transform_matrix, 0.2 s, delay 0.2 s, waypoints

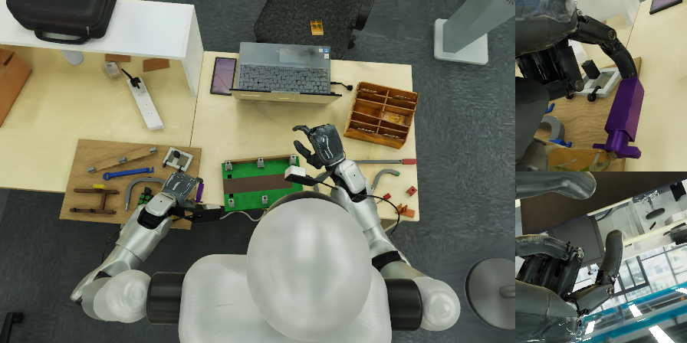R 438 -46 303, 55 70 -45, 52 14 84, 32, tips 27 107 127, 18 145 136, 2 107 74, -19 110 78, -39 109 74. L 334 257 65, 8 -7 -99, -98 15 -9, 61, tips 55 -99 122, 64 -168 128, 28 -105 67, 7 -114 72, -12 -119 68. Camera -21 46 1323, 33 1 -94, 3 -100 0
right matrix: -0.652 0.517 0.555 0.438 0.703 0.137 0.698 -0.046 0.285 0.845 -0.453 0.303; gripper: 0.032; thumb: 0.027 0.107 0.127; index: 0.018 0.145 0.136; middle: 0.002 0.107 0.074; ring: -0.019 0.110 0.078; little: -0.039 0.109 0.074
left matrix: -0.156 -0.985 0.076 0.334 -0.986 0.151 -0.067 0.257 0.054 -0.085 -0.995 0.065; gripper: 0.061; thumb: 0.055 -0.099 0.122; index: 0.064 -0.168 0.128; middle: 0.028 -0.105 0.067; ring: 0.007 -0.114 0.072; little: -0.012 -0.119 0.068

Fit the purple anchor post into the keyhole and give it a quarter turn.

right matrix: -0.657 0.735 0.172 0.398 0.546 0.305 0.780 -0.047 0.521 0.606 -0.601 0.263
left matrix: -0.443 -0.879 0.177 0.337 -0.895 0.425 -0.133 0.167 0.042 -0.218 -0.975 0.115; gripper: 0.018
